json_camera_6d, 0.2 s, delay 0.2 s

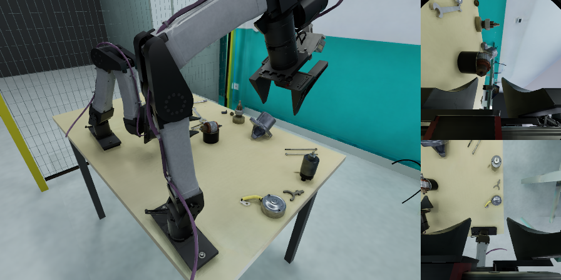R 168 -91 542, 38 59 72, 64 40 -66, 87. L -60 -60 919, 78 -26 57, 8 -86 -50, 57. Camera 529, 0 -85 -53
{"right": {"position": [0.168, -0.091, 0.542], "rotation": [0.674, -0.704, 0.223, 0.635, 0.399, -0.661], "gripper": 0.087}, "left": {"position": [-0.060, -0.060, 0.919], "rotation": [-0.615, -0.442, 0.653, 0.083, -0.860, -0.503], "gripper": 0.057}}

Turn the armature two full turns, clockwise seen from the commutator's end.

{"right": {"position": [0.167, -0.091, 0.542], "rotation": [0.674, -0.705, 0.222, 0.635, 0.399, -0.662], "gripper": 0.087}, "left": {"position": [-0.065, -0.046, 0.924], "rotation": [-0.575, -0.349, 0.740, 0.053, -0.919, -0.391], "gripper": 0.057}}
